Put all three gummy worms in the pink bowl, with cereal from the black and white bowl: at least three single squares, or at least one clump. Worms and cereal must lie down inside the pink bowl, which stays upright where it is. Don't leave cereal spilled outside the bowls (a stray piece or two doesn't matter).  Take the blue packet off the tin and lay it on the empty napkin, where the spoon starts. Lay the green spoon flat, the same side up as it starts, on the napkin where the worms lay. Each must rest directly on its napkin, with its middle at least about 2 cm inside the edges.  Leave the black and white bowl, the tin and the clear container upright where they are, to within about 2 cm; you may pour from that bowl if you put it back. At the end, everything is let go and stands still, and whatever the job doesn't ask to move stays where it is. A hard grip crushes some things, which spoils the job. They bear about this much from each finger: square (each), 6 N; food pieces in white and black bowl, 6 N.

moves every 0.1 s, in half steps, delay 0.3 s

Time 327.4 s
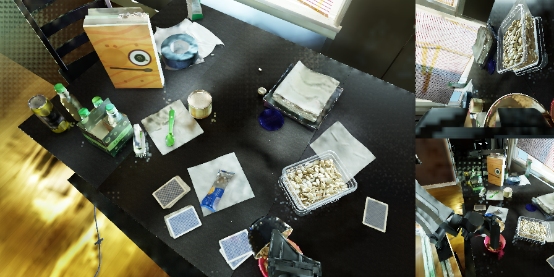C560 R537655283527529592522591465003

R497496518443514468496
R497498516444516466496
R500498515445516462496
R507502513443516461496
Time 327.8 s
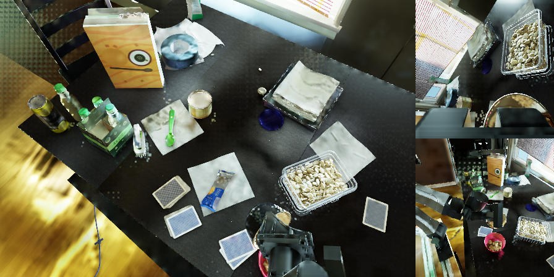C560 R534650291531541586536579450003

R512510510443516461496
R513510504444516459496
R515508498448516459496
R518504495452514460496
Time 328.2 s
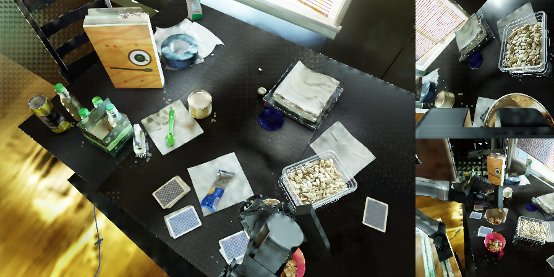C560 R528650298536555575546560434003

R522498490461512465496
R524492489468510469496
R515480498475504471496
R505470512481498475496
